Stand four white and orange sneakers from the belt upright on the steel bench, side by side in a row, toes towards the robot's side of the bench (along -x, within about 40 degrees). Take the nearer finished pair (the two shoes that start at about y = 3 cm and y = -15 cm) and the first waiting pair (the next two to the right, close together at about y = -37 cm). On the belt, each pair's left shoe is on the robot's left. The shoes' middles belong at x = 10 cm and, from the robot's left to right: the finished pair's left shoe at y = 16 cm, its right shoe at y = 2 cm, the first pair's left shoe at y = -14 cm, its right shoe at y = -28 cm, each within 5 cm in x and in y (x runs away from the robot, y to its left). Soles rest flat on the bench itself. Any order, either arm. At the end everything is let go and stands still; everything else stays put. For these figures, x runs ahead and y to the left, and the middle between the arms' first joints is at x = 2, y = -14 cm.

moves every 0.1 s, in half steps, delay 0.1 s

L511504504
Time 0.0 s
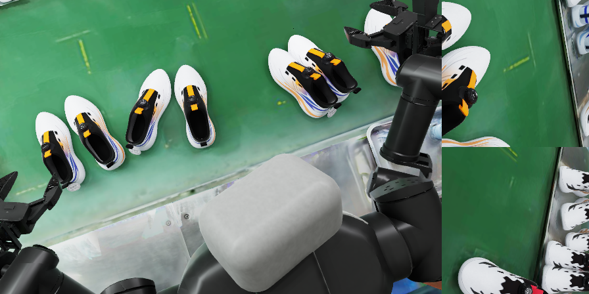C581 R583724374444558560574502567093e596712262 L385727273504558581600498496093e448714179

L521508510498502500500
L527510511
L527508511498504500500
L529510511498504500500e498492479
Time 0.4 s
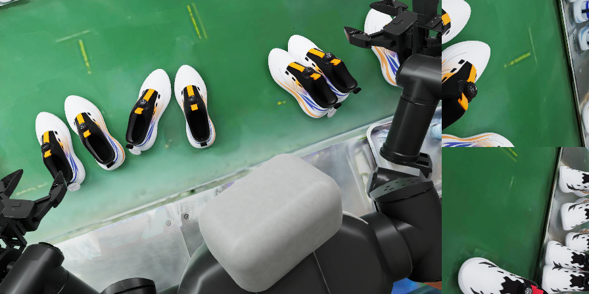C581 R583724374444558560574502567093e596712262 L388728275505559581600498495093e449714179

L529510511498504502500e496490477
L527512509496504501500
L525508510496504499500
L525508510
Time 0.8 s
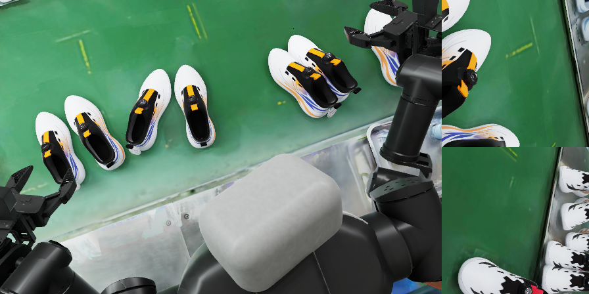C581 R583724374444558560574502567093e596712262 L393730277507560580600498493093e449713176

L527508511498504502500
L530512511498506500500e497492483
L529512511498504500500e493490483
L527512507496504501500
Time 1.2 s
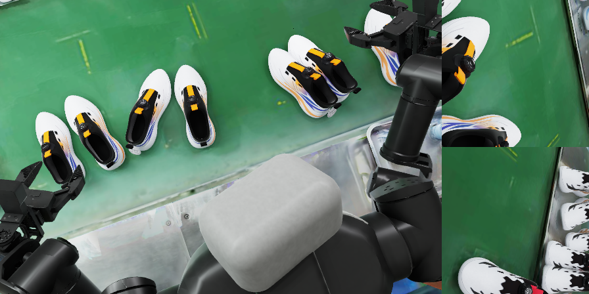C581 R583724374444558560574502567093e596712262 L398731279508561579600498491093e449712175

L527508509
L525508510498504502500
L527510511496504501500
L530512511
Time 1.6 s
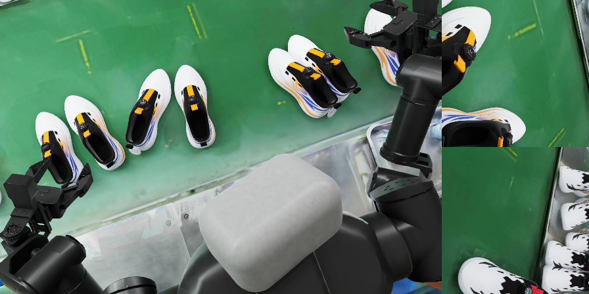C581 R583724374444558560574502567093e596712262 L403733281509563577599499489093e449712173

L528510513498504500500
L530510511e492494490
L529510511498504500500e488492488
L519508505
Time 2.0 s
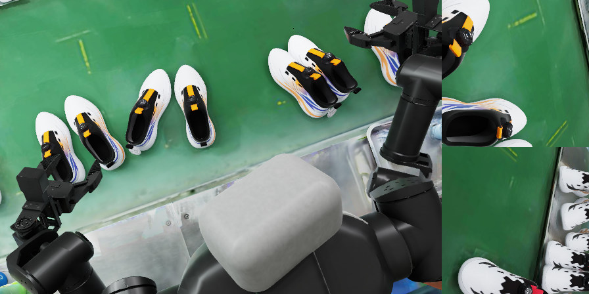C581 R583724374444558560574502567093e596712262 L408735284511564576599499487093e449712173

L521508508498504502500
L525510510
L529512511498504500500
L529512511496504499500
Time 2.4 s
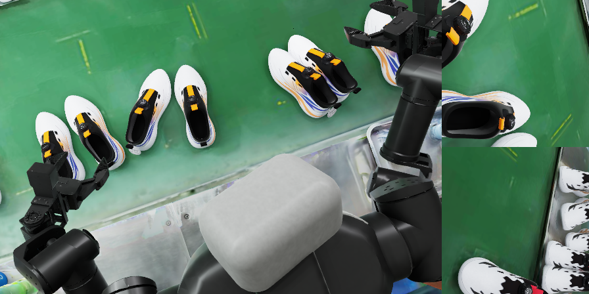C581 R583724374444558560574502567093e596712262 L412737285512565575599500485093e448711172

L529510511
L530506515498504502500
L521506510e488496498
L520504512500504500500e488496498
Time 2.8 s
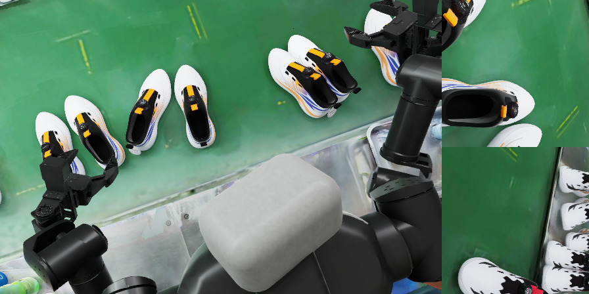C581 R583724374444558560574502567093e596712262 L417739287513567573599499483093e448711173

L523510510498504500500
L529512511498506500500
L526510513498504502500
L524512512498504502500
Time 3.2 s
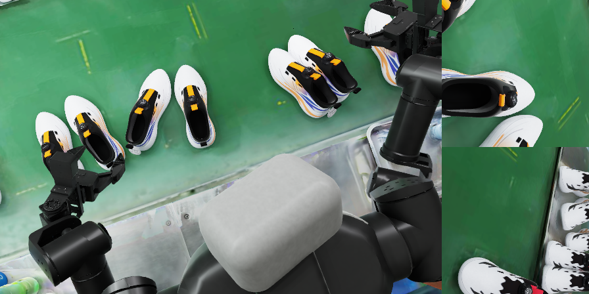C581 R583724374444558560574502567093e596712262 L421741289515568572598499480093e447711173

L526508513
L522508512498504502500
L520510512
L518508511
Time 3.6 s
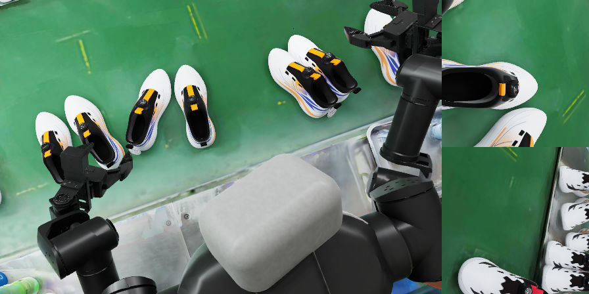C581 R583724374444558560574502567093e596712262 L425743291516569571598500479093e446711174

L517508509498502500500
L515508509
L511506508
L511506508500502500500
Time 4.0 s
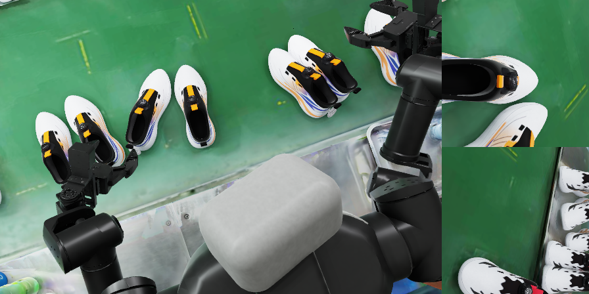C581 R583724374444558560574502567093e596712262 L429745293516570570597500477093e446712175

L511506508
L509504506500502500500
L507504505e489498502
L507506507
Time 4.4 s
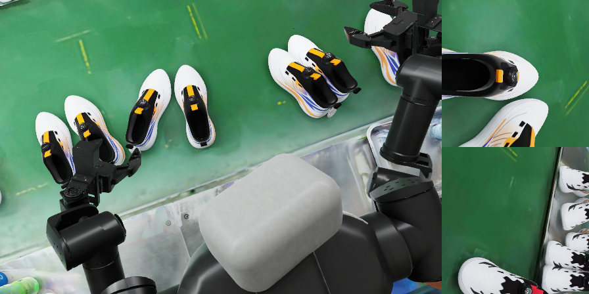C581 R583724374444558560574502567093e596712262 L431746294517570570597500476093e446712176

L505508505498502502500
L507506505
L505506505
L507506505
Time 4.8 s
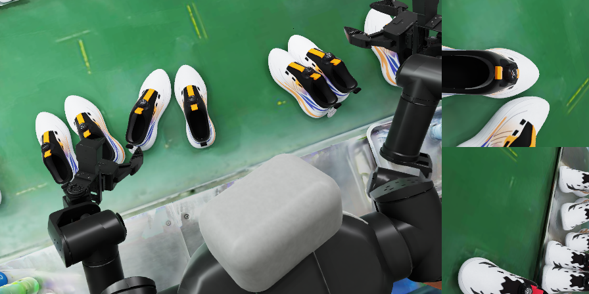C581 R583724374444558560574502567093e596712262 L432747295518570569597500475093e445712176

L507506505
L507506507
L507506507500502500500
L507506505
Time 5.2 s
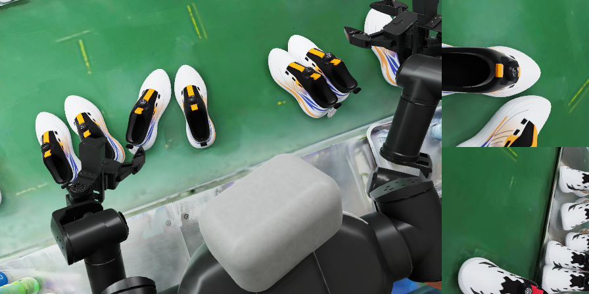C581 R583724374444558560574502567093e596712262 L433748296518571569597500475093e445712177

L504502503
L502502502
hold
hold
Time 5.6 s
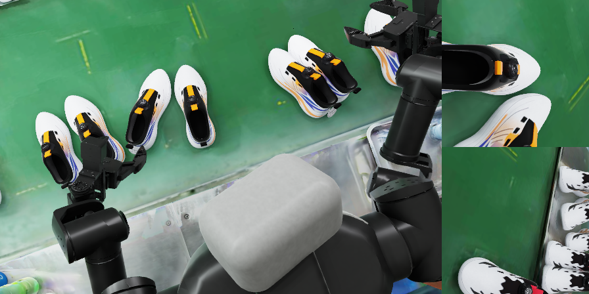C581 R583724374444558560574502567093e596712262 L433749296518571568597500475093e445712177

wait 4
L503508509
L505516517500502500500
L509520520
L504512511
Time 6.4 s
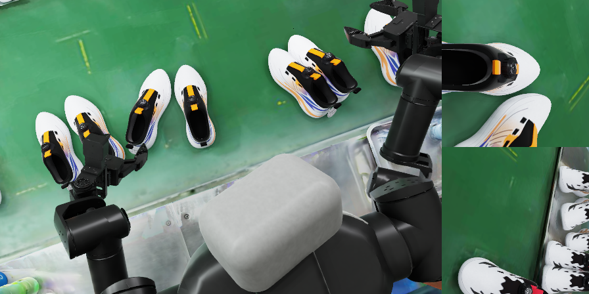C581 R583724374444558560574502567093e596712262 L434751298518570569597500474093e445713178

L504512511
L505518517500502500500
L507522519
L507520519
